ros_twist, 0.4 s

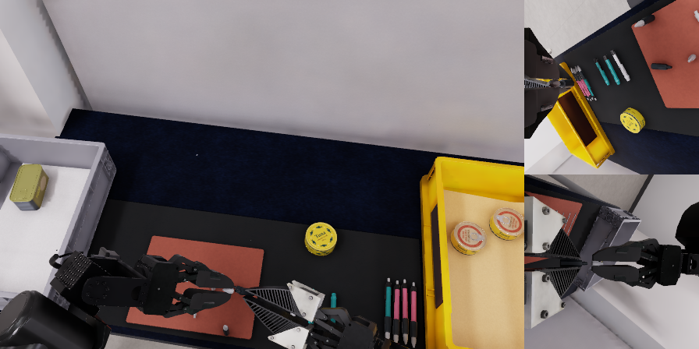R 437 43 197, 32 94 -11, 80 -21 57, 12. L 430 91 224, 27 -72 -64, 87 -10 49, 9. Camera 167 -16 1001, 54 9 -83, 16 -99 0

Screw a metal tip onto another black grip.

right_twist: {linear: {x: 0.000, y: 0.000, z: 0.000}, angular: {x: 0.00, y: 0.00, z: 0.00}}
right_gripper: {position: 0.000}
left_twist: {linear: {x: 0.005, y: -0.010, z: -0.010}, angular: {x: 0.02, y: -0.02, z: 0.00}}
left_gripper: {position: 0.000}
